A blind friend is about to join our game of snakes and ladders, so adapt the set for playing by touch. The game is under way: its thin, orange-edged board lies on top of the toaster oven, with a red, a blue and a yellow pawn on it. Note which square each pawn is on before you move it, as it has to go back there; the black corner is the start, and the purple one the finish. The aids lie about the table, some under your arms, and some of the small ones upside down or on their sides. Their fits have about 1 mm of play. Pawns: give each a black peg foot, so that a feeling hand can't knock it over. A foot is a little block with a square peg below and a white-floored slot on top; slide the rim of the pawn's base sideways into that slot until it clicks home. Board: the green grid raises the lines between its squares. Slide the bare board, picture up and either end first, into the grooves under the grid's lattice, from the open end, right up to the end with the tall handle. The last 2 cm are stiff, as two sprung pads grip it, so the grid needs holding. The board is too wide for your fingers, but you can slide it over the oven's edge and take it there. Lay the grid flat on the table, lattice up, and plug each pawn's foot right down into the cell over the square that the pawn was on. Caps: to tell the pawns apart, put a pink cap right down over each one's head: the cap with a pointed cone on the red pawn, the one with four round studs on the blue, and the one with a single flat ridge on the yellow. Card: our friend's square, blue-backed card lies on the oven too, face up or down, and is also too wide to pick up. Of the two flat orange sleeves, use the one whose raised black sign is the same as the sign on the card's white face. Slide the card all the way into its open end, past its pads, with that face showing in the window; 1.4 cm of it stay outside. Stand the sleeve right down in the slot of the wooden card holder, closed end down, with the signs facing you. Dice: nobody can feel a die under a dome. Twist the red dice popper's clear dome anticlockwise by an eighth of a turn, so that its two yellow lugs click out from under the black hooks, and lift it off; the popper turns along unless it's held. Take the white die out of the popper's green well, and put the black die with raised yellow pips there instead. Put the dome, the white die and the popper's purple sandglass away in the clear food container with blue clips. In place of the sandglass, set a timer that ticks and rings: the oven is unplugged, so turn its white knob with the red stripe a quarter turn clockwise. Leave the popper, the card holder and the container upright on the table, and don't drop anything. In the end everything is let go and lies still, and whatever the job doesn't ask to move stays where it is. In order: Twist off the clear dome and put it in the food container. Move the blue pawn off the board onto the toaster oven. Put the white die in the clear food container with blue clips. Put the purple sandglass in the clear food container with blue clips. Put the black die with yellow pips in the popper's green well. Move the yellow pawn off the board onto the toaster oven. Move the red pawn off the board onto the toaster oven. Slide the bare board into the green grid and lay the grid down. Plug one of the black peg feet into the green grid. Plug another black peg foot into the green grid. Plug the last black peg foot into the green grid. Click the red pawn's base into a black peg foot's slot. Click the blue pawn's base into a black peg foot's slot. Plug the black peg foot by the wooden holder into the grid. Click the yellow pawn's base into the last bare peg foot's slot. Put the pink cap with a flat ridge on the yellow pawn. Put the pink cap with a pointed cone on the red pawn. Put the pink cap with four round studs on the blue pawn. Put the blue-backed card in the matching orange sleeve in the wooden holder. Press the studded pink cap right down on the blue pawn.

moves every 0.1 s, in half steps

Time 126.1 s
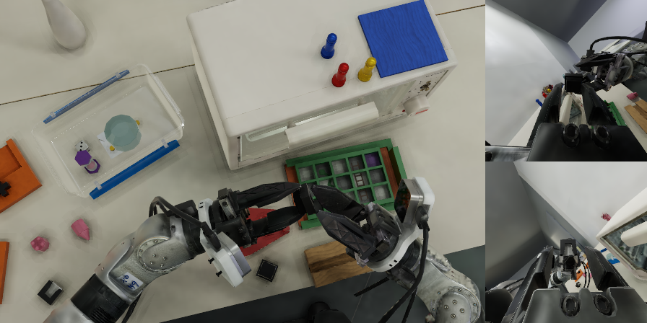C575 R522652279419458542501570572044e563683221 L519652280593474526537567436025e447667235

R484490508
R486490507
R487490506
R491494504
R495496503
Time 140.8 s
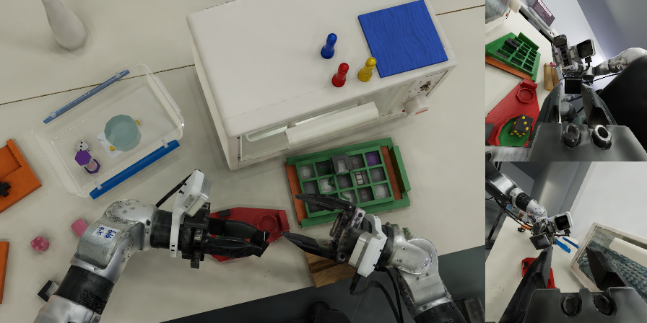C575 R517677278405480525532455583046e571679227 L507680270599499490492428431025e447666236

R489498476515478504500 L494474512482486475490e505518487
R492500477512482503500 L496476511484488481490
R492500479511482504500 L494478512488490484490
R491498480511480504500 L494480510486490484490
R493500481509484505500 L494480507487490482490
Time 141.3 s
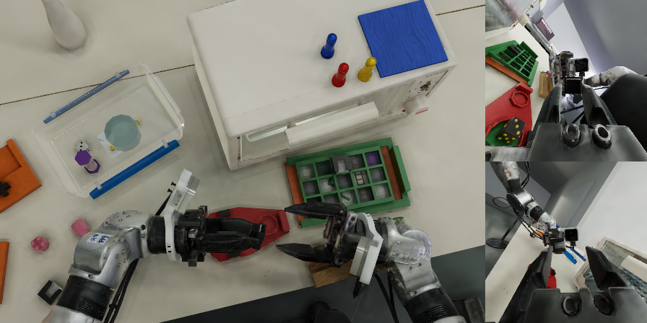C575 R515675274403475508521446582046e568680231 L506677272599486500489421440025e448669233

R496502486505490502500 L493480508484490481490
R498502492 L491478509483488479490
R499504498 L490476511481488478490
L493480508488492484490
L497482504495498489490
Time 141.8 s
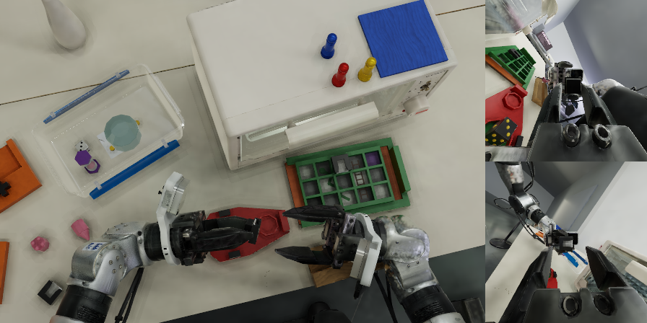C575 R514675273403475505518444581046e568680232 L505675273596475510484416448025e448671231

L499490503
L498492501
L498492501
L498490501
L500492500
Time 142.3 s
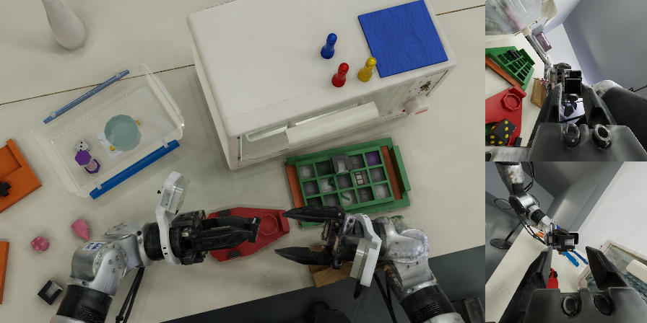C575 R514676273403474505518445581046e568680232 L505674274596474510482416449025e448671231

L500494500
hold
hold
hold
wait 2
R487496502498500501500
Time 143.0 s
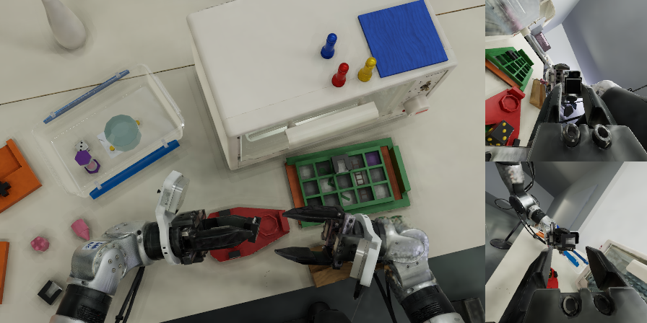C575 R514676273404474505519445581046e568680232 L505674274596473510482416449025e448671231

R478494504496500502500
R473492504
R475494503497500499500
R478494501
R480494500
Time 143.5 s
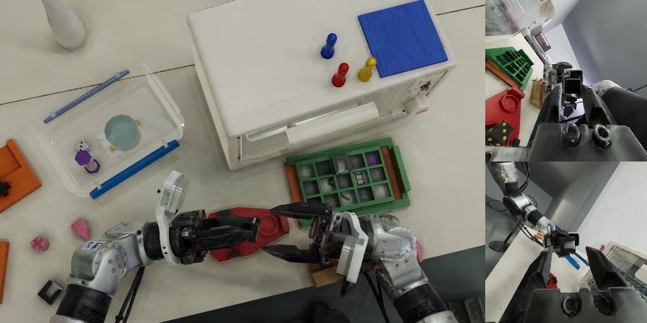C575 R510674273404474506520447583046e566681233 L505674274596473510482416449025e448671231

R480494500
R480494500
R484496499
R490498498
R495498498
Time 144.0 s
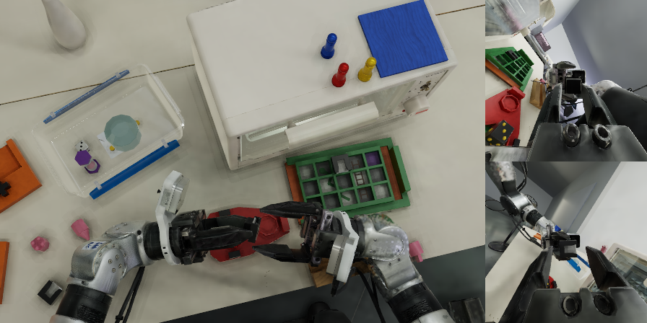C575 R507674274404474506519447583046e565681233 L505674274596473510482416449025e448671231

R497498499500498500460
R497498499500498500460
R497498499500500500467
R500498500500500500476
R500498500500500500476
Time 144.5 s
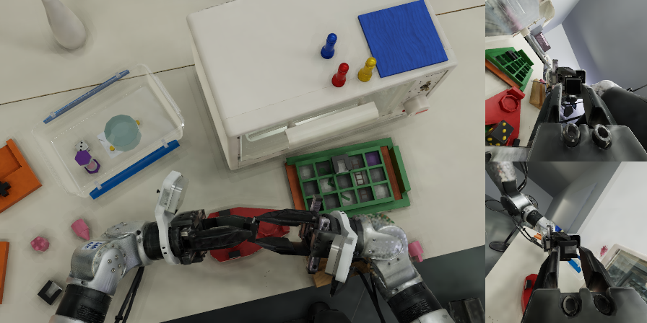C575 R507674273404474505519447583025e565681233 L505674274596473510482416449025e448671231

R500500500500500500476
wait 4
L500502500500500500518
L500502500500500500518
L500500500501500502516
hold
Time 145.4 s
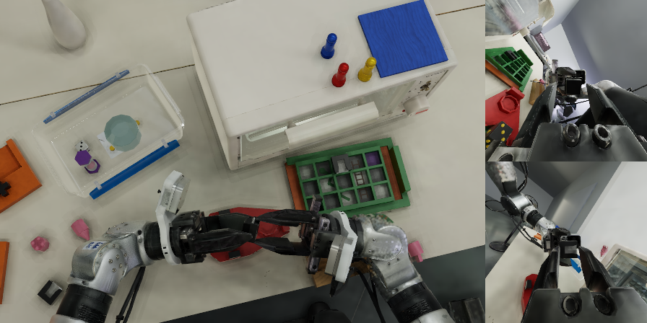C575 R507674273404474505519447583025e565681233 L505674274596473510482416449041e448671231

hold
hold
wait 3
L475508499
L452514496
R515504508495500485490 L438514494499492507500
